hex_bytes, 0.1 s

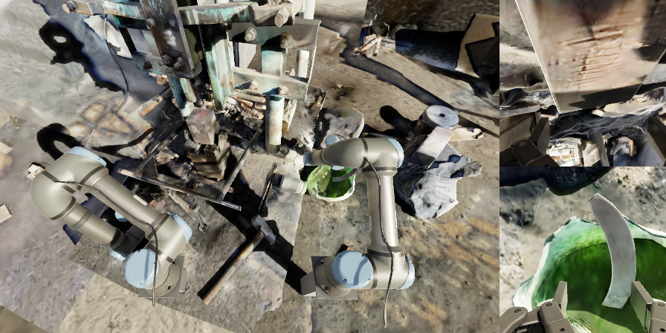R 601 1245 822, 48 88 3, -1 4 -100, 60. L -568 1163 598, 7 68 73, -97 -13 21, 88. Camera 1502, -1 84 55, 100 1 0

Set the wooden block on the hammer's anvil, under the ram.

80080080080080080051081580180E80D7FD7F6017
